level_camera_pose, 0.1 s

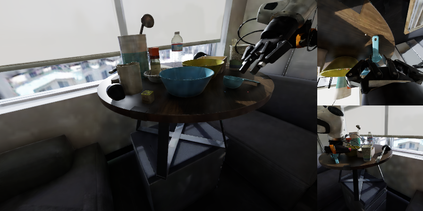R 299 118 430, -58 79 -20, 14 -14 -98, 44. Camera 171, -4 47 88, 100 7 0
R575530358442579480514486402044

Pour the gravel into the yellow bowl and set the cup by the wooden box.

R576528356441580488520500402044
